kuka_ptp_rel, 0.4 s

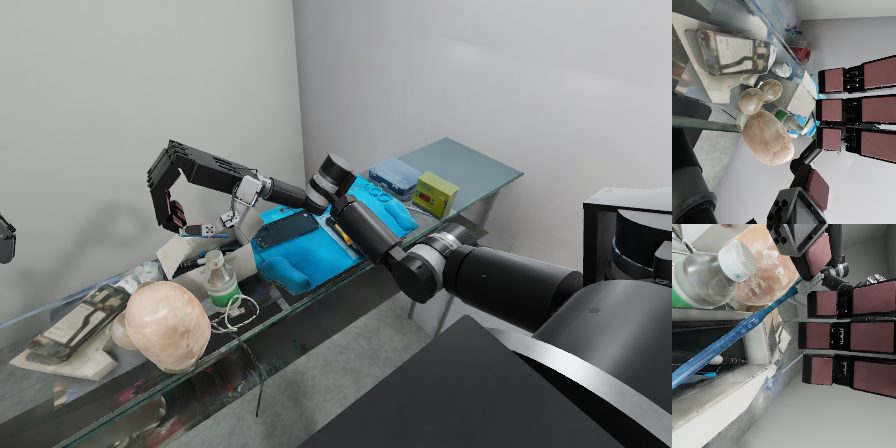R joints 154 -89 -97 -40 -50 -69 103, 609 -48 209, -68 72 15, 73 68 4, 17, tips -20 93 158, -34 113 143, -41 127 114, -37 147 89. L joints 7 52 146 82 23 25 41, 588 174 282, -59 -78 19, -74 62 26, 40, tips -21 -99 156, -32 -139 155, -37 -159 131, -36 -177 103. Torso joints 166. Base. Head -36 41. Camera 96 -37 595, 61 -44 -66, -58 -81 0

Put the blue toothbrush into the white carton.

R: PTP_REL {A1 -0.02, A2 -0.69, A3 3.67, A4 2.50, A5 -3.02, A6 -2.91, A7 -0.94}
R: GRIP(15.7)
L: GRIP(39.3)
